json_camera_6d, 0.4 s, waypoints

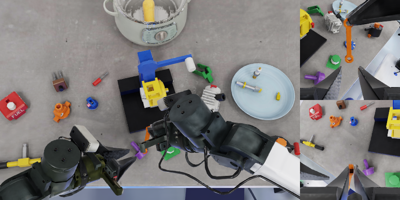R 5 66 671, -58 -2 82, 80 -24 56, 6. L -49 127 681, 77 -15 62, 60 49 -63, 24. Camera 878, 0 -41 -91
{"right": {"position": [0.005, 0.066, 0.671], "rotation": [-0.178, -0.972, -0.155, 0.797, -0.235, 0.557], "gripper": 0.006}, "left": {"position": [-0.049, 0.127, 0.681], "rotation": [0.204, -0.861, -0.467, 0.602, 0.486, -0.633], "gripper": 0.024}}

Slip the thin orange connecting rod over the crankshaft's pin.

{"right": {"position": [-0.007, 0.000, 0.707], "rotation": [-0.160, -0.903, -0.398, 0.880, -0.313, 0.356], "gripper": 0.000}, "left": {"position": [-0.076, 0.088, 0.685], "rotation": [0.127, -0.781, -0.611, 0.581, 0.558, -0.592], "gripper": 0.080}}
